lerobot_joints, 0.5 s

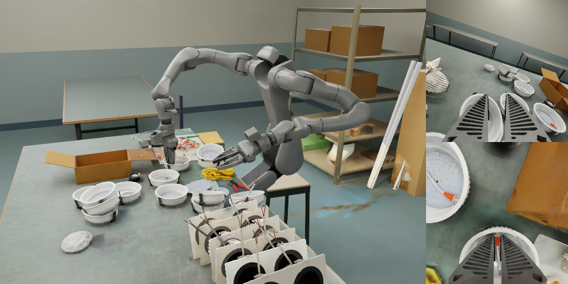R joints 36 -28 -135 -82 152 -54 -32, 466 -175 25, -7 -3 -100, 33 -94 0, 11. L joints 145 16 -17 -161 -42 12 14, 369 269 196, 94 -2 -33, 9 -95 30, 35. Camera 894 1617 823, -33 -88 -34, -94 35 0
{"right_j1.pos": 35.6, "right_j2.pos": -27.8, "right_j3.pos": -135.4, "right_j4.pos": -82.3, "right_j5.pos": 151.8, "right_j6.pos": -53.5, "right_j7.pos": -31.9, "right_grip.pos": 9, "left_j1.pos": 144.8, "left_j2.pos": 15.8, "left_j3.pos": -16.5, "left_j4.pos": -161.3, "left_j5.pos": -42.0, "left_j6.pos": 12.2, "left_j7.pos": 14.4, "left_grip.pos": 29}

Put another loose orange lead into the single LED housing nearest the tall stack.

{"right_j1.pos": 36.4, "right_j2.pos": -28.2, "right_j3.pos": -135.3, "right_j4.pos": -83.0, "right_j5.pos": 152.1, "right_j6.pos": -53.8, "right_j7.pos": -32.2, "right_grip.pos": 19, "left_j1.pos": 144.8, "left_j2.pos": 15.8, "left_j3.pos": -16.5, "left_j4.pos": -161.3, "left_j5.pos": -42.0, "left_j6.pos": 12.2, "left_j7.pos": 14.4, "left_grip.pos": 30}
